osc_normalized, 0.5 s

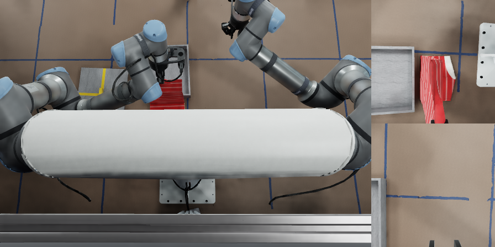R 568 -214 302, -1 0 -100, 3 -100 0, 27. L 355 103 327, -18 0 -98, -98 -3 18, 12. Camera -155 -6 1602, 25 1 -97, -1 -100 -1

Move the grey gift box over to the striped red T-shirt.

[0.001, 0.000, -0.005, 0.000, 0.000, 0.000, 0.40, 0.154, -0.003, -0.057, -0.004, -0.049, -0.002, 1.00]
